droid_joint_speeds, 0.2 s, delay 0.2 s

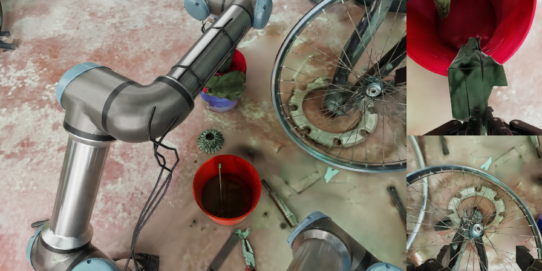R joints 44 -127 110 -95 -71 -40, 373 -377 432, 48 -2 -88, 3 100 -1, 88. L joints 59 -42 44 -106 -88 0, 817 -15 213, 22 -10 -97, 51 86 3, 9. Camera 5 15 882, 49 8 -87, 2 -100 -8

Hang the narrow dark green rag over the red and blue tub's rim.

[0.00, 0.00, 0.00, 0.00, 0.00, 0.00, 0.00, 0.00, 0.00, 0.04, -0.04, 0.00, 0.00, 1.00]
